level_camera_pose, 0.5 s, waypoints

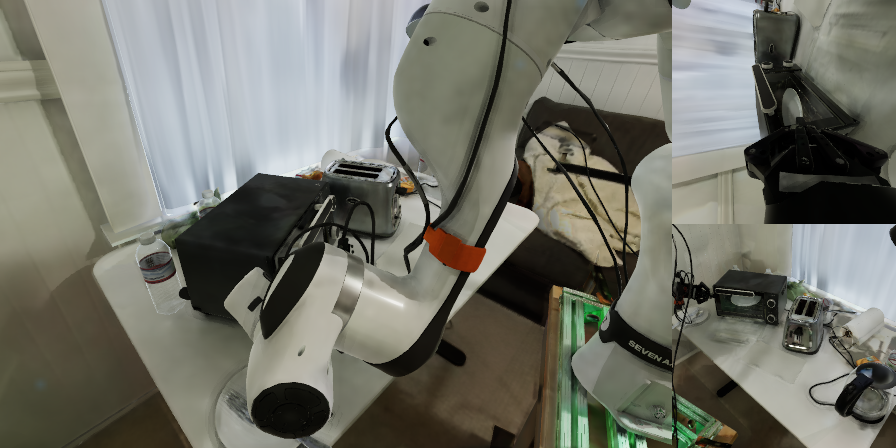R -82 409 479, -15 34 93, 6 94 -33, 0. Camera 563, 1 52 85, 100 -2 0
R480602370485534593506594467000

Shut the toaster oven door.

R478601371484534593507594467000
